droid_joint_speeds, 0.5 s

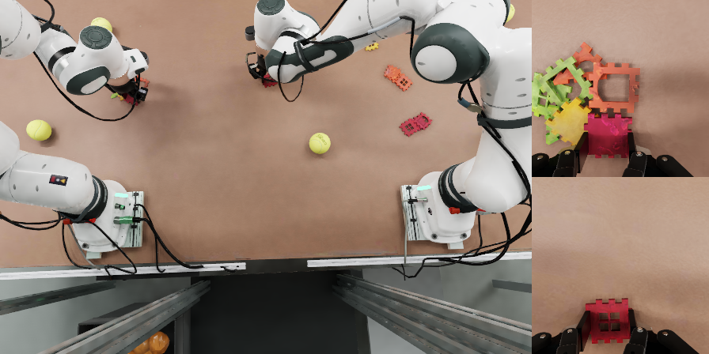R joints 37 45 15 -96 -16 139 49, 425 -3 11, 0 0 -100, 20 -98 0, 44. L joints -11 11 4 -158 44 168 -34, 360 468 14, 5 14 -99, -27 -95 -15, 44. Camera -168 23 1052, 22 -1 -97, -3 -100 0

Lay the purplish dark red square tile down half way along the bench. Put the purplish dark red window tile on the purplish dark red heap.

[-0.02, -0.11, 0.02, -0.05, 0.03, -0.06, -0.02, 0.96, 0.08, -0.18, -0.12, -0.07, -0.23, -0.11, 0.20, 0.96]
